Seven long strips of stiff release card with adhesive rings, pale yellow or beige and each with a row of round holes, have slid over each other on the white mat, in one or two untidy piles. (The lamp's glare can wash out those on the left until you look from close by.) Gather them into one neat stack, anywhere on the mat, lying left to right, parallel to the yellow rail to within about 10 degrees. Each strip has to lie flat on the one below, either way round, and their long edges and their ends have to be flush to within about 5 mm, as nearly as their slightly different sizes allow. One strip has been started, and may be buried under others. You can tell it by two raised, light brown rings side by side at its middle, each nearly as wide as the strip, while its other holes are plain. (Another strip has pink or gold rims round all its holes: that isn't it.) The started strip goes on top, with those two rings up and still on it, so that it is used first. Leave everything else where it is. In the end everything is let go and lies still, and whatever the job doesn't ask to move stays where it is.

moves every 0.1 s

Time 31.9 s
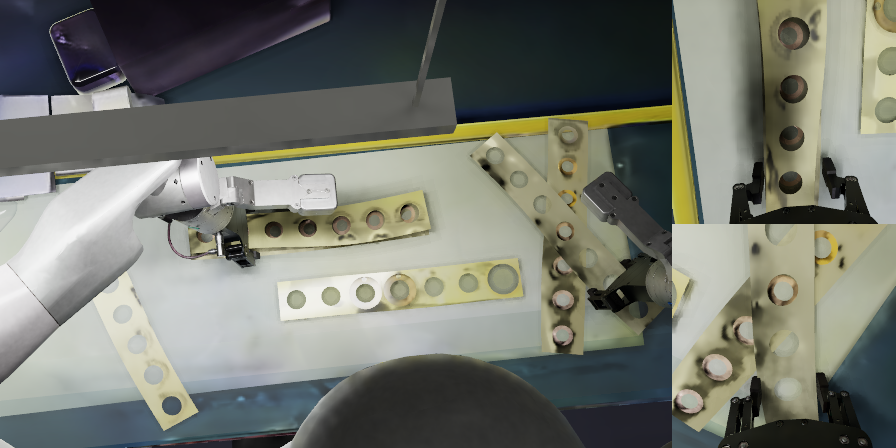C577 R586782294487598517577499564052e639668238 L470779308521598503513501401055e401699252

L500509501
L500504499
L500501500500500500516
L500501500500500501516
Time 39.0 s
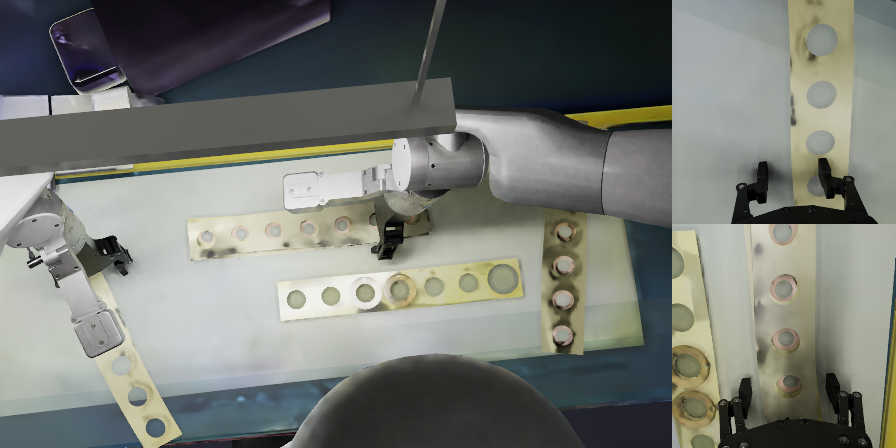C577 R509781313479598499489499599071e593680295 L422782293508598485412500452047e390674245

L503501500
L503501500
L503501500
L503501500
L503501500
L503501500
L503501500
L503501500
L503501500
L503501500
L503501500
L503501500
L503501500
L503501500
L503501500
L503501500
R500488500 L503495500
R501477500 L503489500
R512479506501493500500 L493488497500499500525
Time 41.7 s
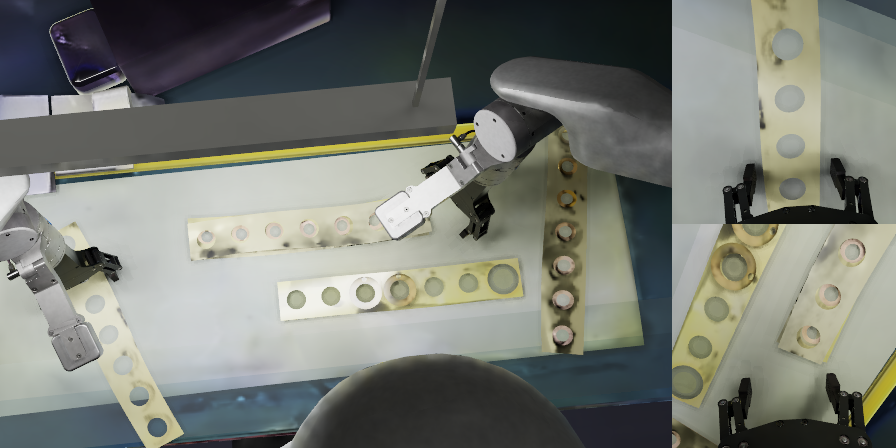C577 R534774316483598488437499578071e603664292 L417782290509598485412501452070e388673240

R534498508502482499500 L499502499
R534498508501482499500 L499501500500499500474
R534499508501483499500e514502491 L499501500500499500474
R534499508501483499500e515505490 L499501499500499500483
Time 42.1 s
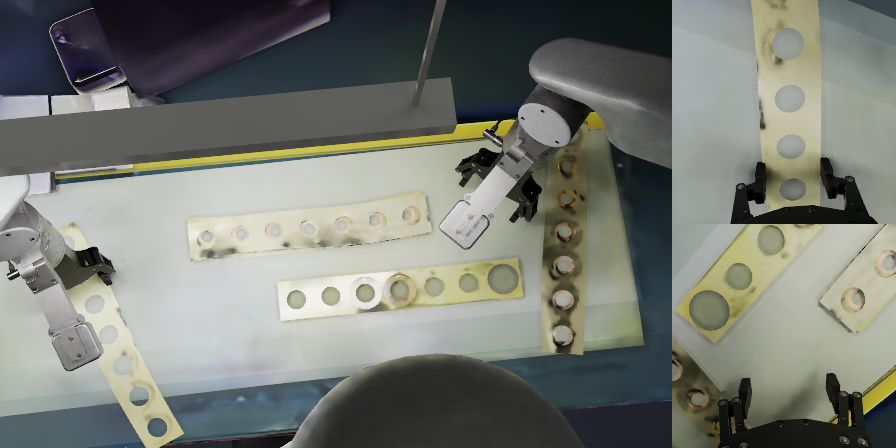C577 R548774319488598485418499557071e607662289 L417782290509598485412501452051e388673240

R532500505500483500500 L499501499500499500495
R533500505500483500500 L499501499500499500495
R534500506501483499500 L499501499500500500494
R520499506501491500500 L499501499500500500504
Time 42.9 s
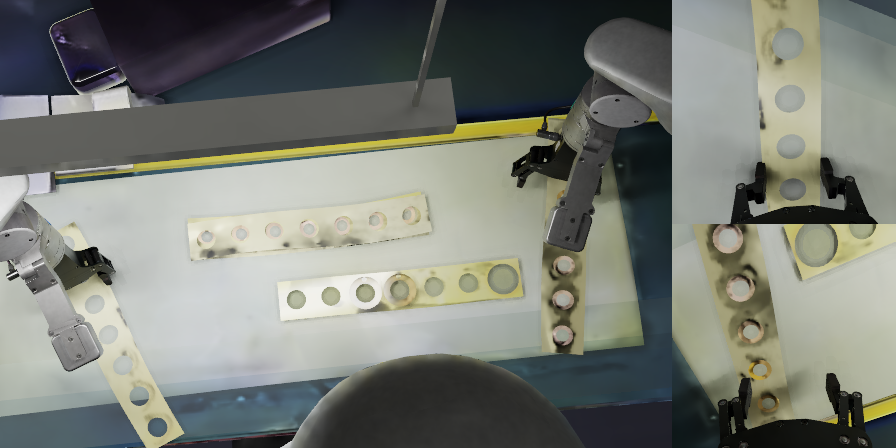C577 R566774322495598482402499521071e613664285 L417782290510598485412501452051e388673240

R511500502500495500500
R511500502500495500500
R510500502500496500500
R509500502501496500500
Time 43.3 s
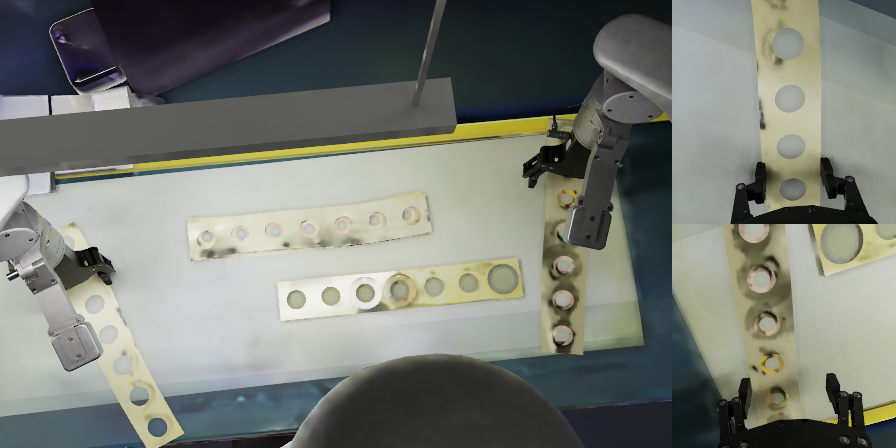C577 R570774323497598482401499514071e614664284 L417782290510598485412501452051e388673240

R509500502501496500500
R509499501500496500500
R508499502500496500500
R505499502
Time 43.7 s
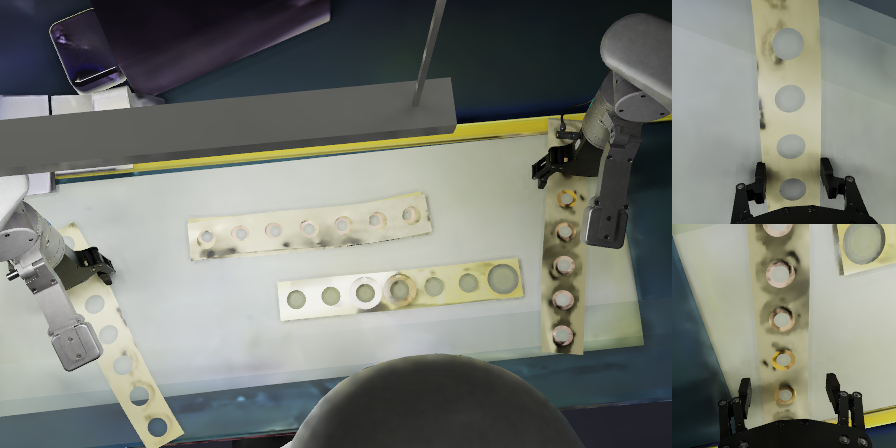C577 R573774323498598482400499507071e614664283 L417782290510598485412501452051e388673240

R503499501e503503497
R502500501e503503497
hold
hold
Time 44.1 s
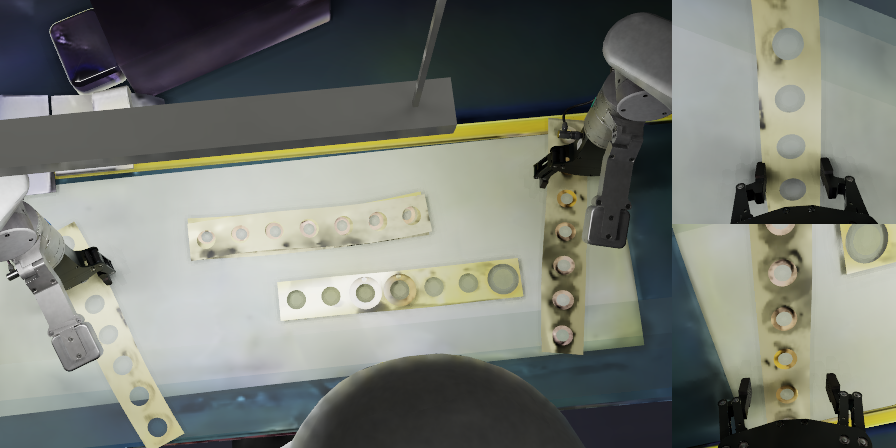C577 R573774323498598482400499508071e615665283 L417782290510598485412501452051e388673240

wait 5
R500509500500502500500 L499489499
R500520500 L499478499
R500522498 L507476504500496500500
R499519497 L514479506501492500500
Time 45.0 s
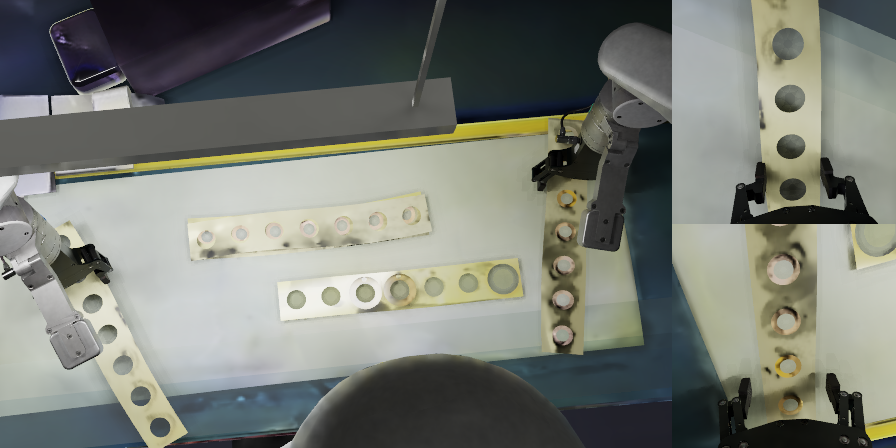C577 R574780323497598482400499509071e614667284 L419775290510598485415501448051e388671238

R499513499 L523489508501487500500
R499508499 L529497508500483500500
R499504500 L532500507500483500500
R499502500 L532501506500482500500
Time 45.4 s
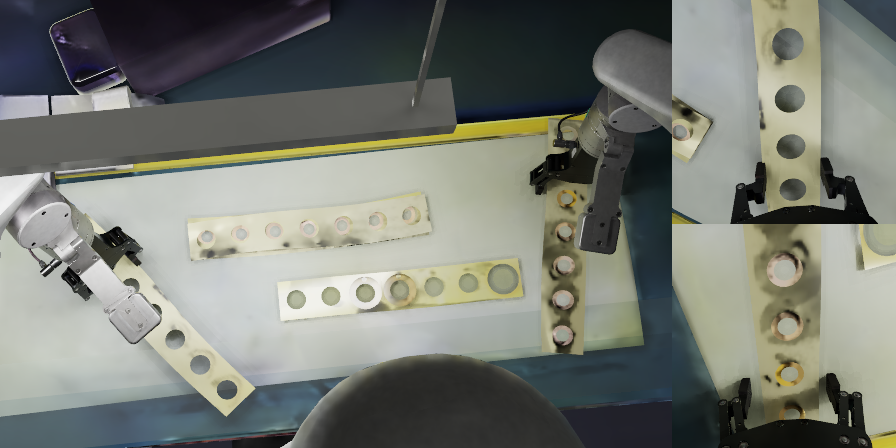C577 R574783323497598482400499509071e613669285 L431774293513598488431501428051e389671241

R499501500500501500474 L532501506500482500500
R499501500500501500474 L532501506500483500500
R498501499500501500483 L533501506500483500500
R500500499500500500494 L533501506500483500500
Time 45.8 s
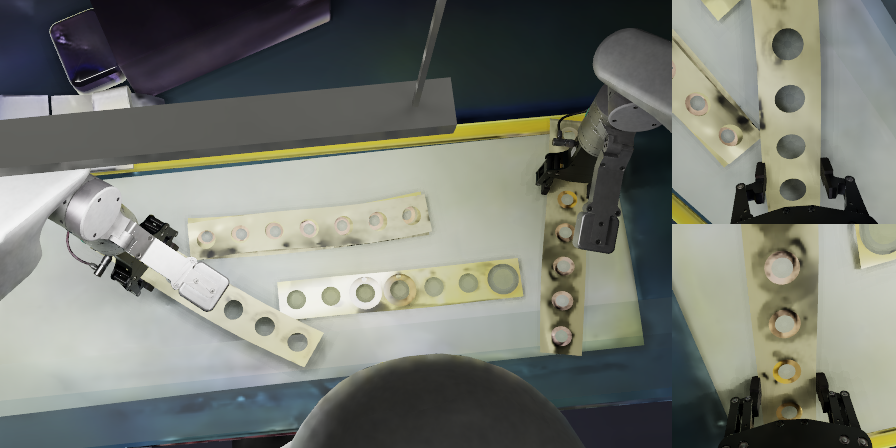C577 R573782323497598482401499510052e613669285 L444774297515599492453500411051e391673247

R500499499500500500494 L533501506500483499500
R500500499500500500494 L533500506500482499500
R500500500500500500504 L533501506500482500500
L533501506500483500500
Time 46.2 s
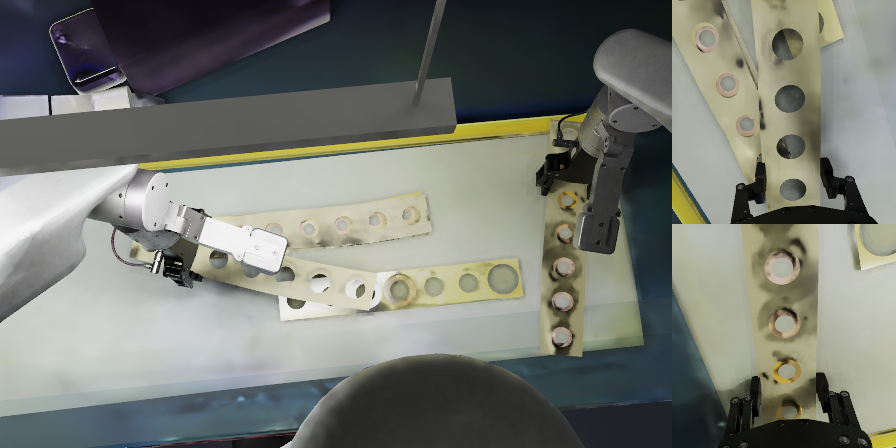C577 R573782323497598482401499510052e613669285 L457775300517599497480501402051e394676252

L520500503500491499500
L517500503500493499500
L519500504500489500500
L520500503500490500500
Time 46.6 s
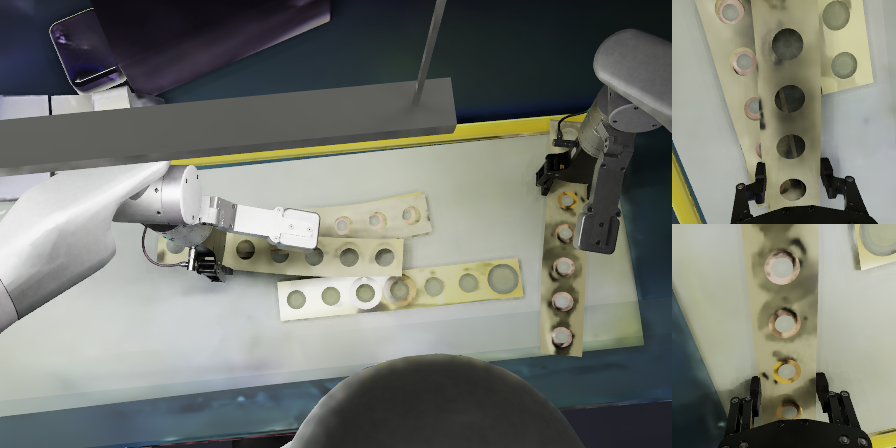C577 R573782323497598482401499510052e613669285 L464775302517599500495501400051e397680256

L513500502500494499500
L511500501500495499500
L510500502500494500500
L510500501500496500500
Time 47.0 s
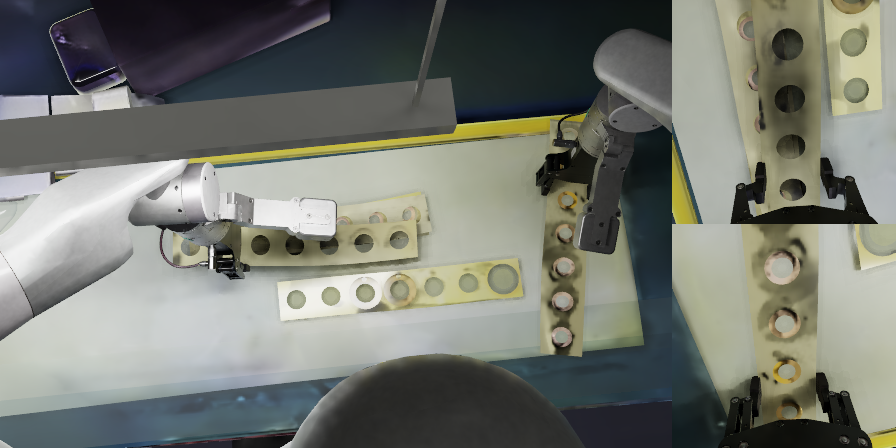C577 R573782323497598482401499510052e613669285 L469775303517599502503501400051e399682258

L509500501500496499500
L508500501499496499500
L508500501499496500500
L508500503500496500500
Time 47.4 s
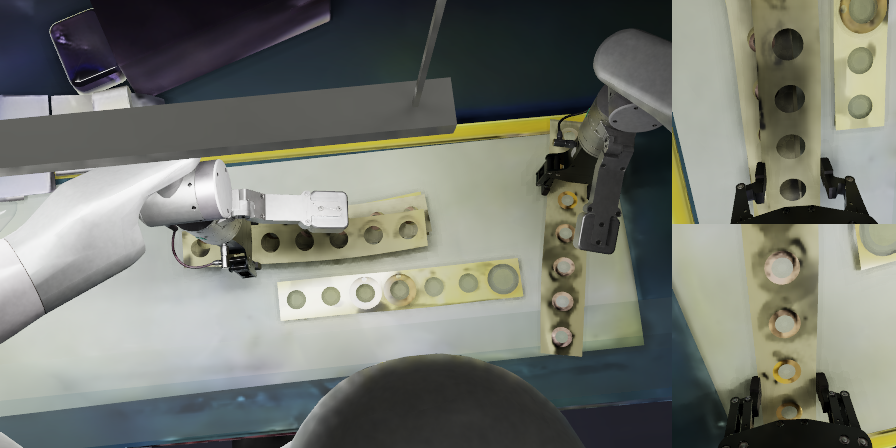C577 R573782323497598482401499510052e613669285 L472775304517598502508500400051e400684259

L505500502
hold
hold
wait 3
L499504508
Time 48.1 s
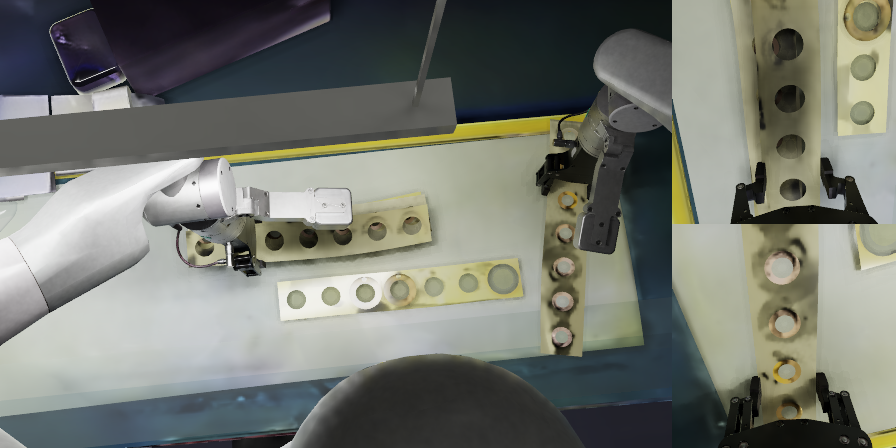C577 R573782323497598482401499510052e613669285 L472775305518598502510501400051e401685260

L499508517
L499512512
L499514504
L499510499
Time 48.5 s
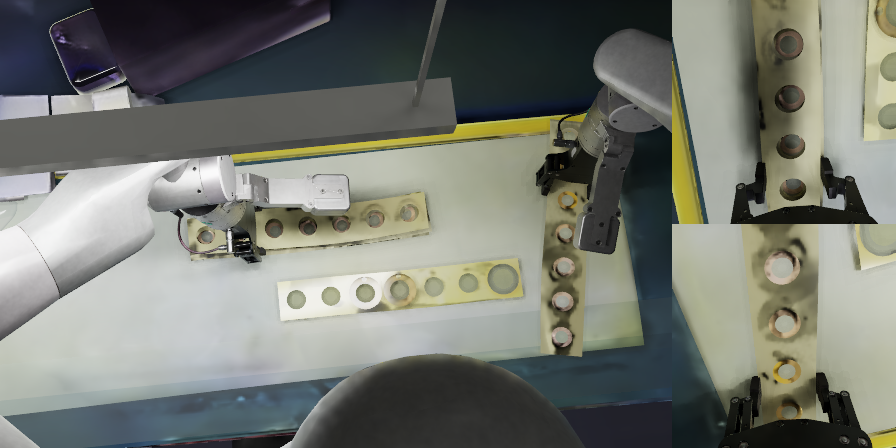C577 R573782323497598482401499510052e613669285 L472779309518598502510500401051e403686262

L500503499
L500501500500500500521
L500501500500500500521
L500501499500500500514
